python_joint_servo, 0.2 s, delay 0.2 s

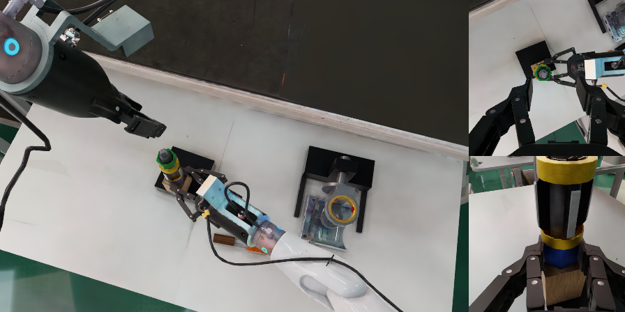R joints 53 -73 -65 60 -32 -23 -29, 456 187 121, 41 87 -27, 91 -42 0, 35. L joints -157 60 116 -56 50 92 -81, 455 188 410, 24 -24 -94, -50 -86 9, 52. Camera 232 5 931, 34 7 -94, 20 -98 0
right.servo_j([0.922, -1.275, -1.132, 1.044, -0.555, -0.404, -0.508])
right.gripper.move(0.035)
left.servo_j([-2.733, 1.046, 2.024, -0.980, 0.875, 1.605, -1.422])
left.gripper.move(0.052)

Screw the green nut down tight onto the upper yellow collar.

right.gripper.move(0.000)
left.servo_j([-2.646, 1.165, 2.133, -0.892, 0.834, 1.579, -1.556])
left.gripper.move(0.053)
